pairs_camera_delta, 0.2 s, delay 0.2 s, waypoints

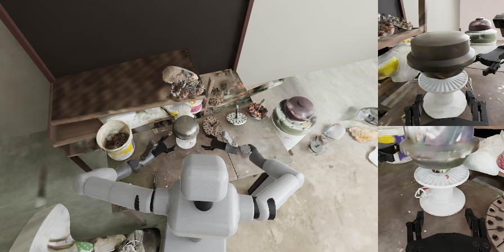R 103 96 1401, -91 -23 34, 38 -79 48, 71. L -111 95 1345, 76 -53 36, 65 65 -39, 72. Camera 1324, 1 -52 -85

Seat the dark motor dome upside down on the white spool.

R: position x=+1 y=-2 z=-2 rotation rx=+0.1 ry=-0.2 rz=-0.3 grip=+1 | L: position x=-1 y=+0 z=+1 rotation rx=-0.1 ry=-0.1 rz=-0.1
